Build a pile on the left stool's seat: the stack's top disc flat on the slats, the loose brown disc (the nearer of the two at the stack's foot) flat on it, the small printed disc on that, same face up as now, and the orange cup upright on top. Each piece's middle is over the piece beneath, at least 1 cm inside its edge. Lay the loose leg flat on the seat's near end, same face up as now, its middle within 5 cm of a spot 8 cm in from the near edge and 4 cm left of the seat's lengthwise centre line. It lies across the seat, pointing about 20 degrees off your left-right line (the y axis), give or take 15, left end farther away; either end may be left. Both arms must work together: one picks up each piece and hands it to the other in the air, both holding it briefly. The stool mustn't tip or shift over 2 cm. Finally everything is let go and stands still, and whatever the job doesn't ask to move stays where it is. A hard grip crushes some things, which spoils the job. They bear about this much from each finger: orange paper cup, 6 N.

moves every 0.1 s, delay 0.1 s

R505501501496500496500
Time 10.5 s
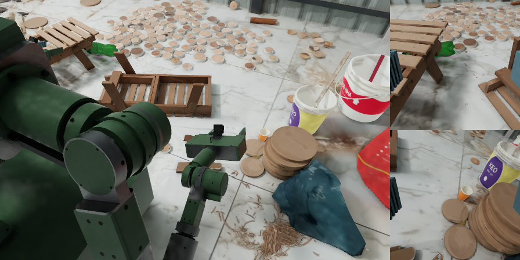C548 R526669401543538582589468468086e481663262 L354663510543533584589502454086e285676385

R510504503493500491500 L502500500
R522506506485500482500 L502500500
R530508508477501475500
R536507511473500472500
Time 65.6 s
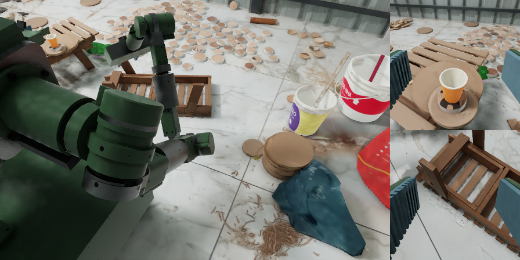C548 R437647463466574557584496555058e488657376 L342648519517523596598500482072e270673408

hold
hold
hold
hold
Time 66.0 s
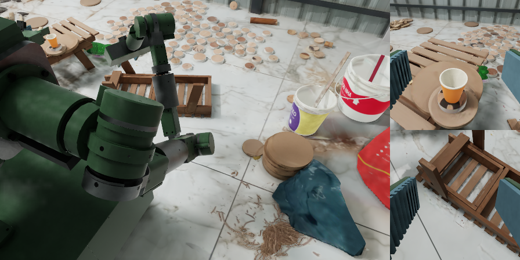C548 R437647463466574557584496555058e488657376 L342648519517523596598500482072e270673408

done
